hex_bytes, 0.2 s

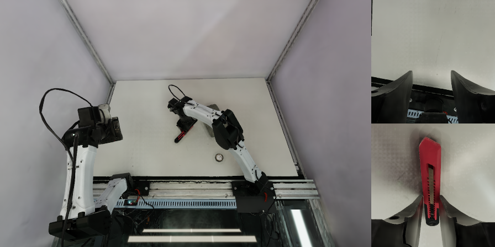R -27 833 436, 13 99 11, 75 -2 -66, 23. L -342 647 315, -11 82 56, 98 0 21, 55. Camera 851, -2 86 51, 100 3 0

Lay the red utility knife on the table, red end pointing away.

81C8467467B98007E3FFF8008008008008008005E5
